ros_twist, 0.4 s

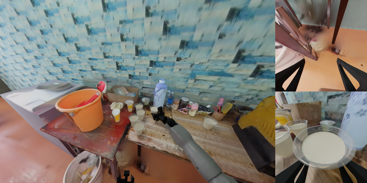R 759 -123 61, 87 44 -25, 45 -89 0, 67. L 376 162 -301, 79 10 -61, 1 -99 -14, 90. Base. Camera 148 60 657, 88 0 -48, 0 -100 0

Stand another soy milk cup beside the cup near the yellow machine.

right_twist: {linear: {x: -0.029, y: -0.118, z: -0.006}, angular: {x: -0.01, y: 0.03, z: -0.10}}
right_gripper: {position: 0.064}
left_twist: {linear: {x: 0.000, y: 0.000, z: 0.000}, angular: {x: 0.00, y: 0.00, z: 0.00}}
left_gripper: {position: 0.090}
cmd_vel: {linear: {x: 0.000, y: 0.000}, angular: {z: 0.000}}
